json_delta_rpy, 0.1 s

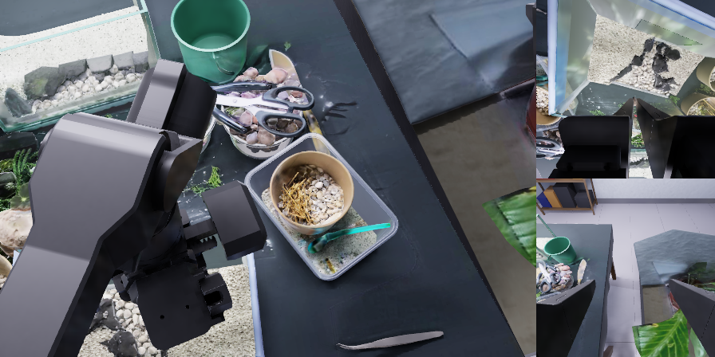R 355 -307 280, 77 0 -64, -1 -100 0, 86. L 282 133 157, 6 4 -100, -5 100 4, 3. Camera 90 96 718, 40 -15 -91, -35 -94 0

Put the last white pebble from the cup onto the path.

{"left": {"position": {"x": -0.2, "y": 3.7, "z": -4.3}, "rotation": {"roll": 0.2, "pitch": 0.6, "yaw": -1.8}, "grip": 0.01}}
